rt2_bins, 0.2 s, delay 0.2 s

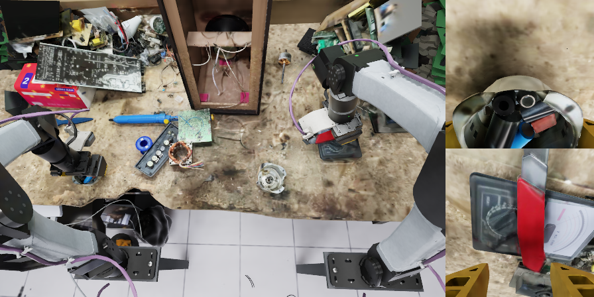R 334 -254 104, 5 -25 -97, 96 28 -3, 44. L 238 442 31, -1 0 -100, 0 -100 0, 75. Camera 0 -6 726, 41 7 -91, 3 -100 -7

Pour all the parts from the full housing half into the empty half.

0 128 128 128 128 129 128 137 128 128 128 128 128 128 160
